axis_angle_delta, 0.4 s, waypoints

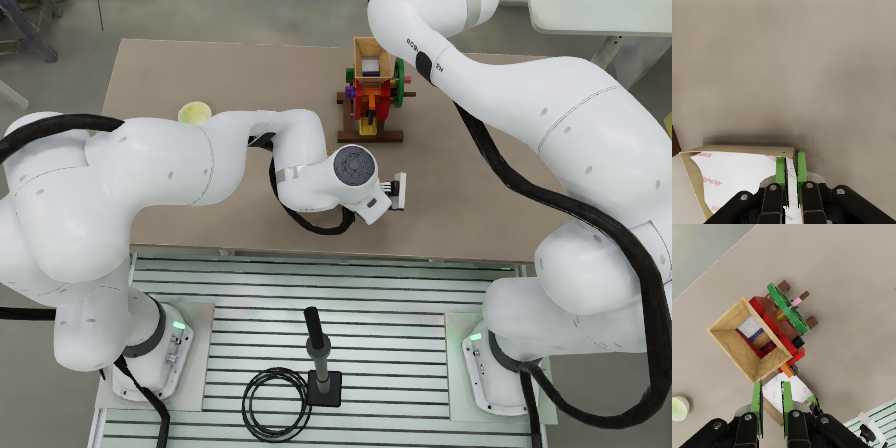R 486 -107 332, 22 7 -97, -58 -79 -19, 19. L 297 -35 30, 29 1 -96, -96 -6 -29, 13. Camera -204 -17 1076, 38 0 -92, 4 -100 1

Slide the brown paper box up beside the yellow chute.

right position: -0.1 0.1 0.0; rotation: -0.75 -0.62 0.23 0.1; gripper: 1.9
left position: 0.6 -5.9 0.0; rotation: 0.07 -0.10 -0.99 3.6; gripper: 1.2
